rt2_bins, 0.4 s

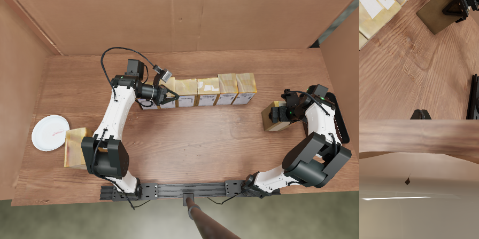R 313 -427 93, 23 1 -97, 1 -100 -1, 93. L 359 54 237, 1 -90 -44, -69 -32 65, 0. Camera 34 43 908, 32 0 -95, -3 -100 -1

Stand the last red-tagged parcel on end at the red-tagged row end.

0 128 128 128 128 128 128 0 128 128 128 128 128 128 255
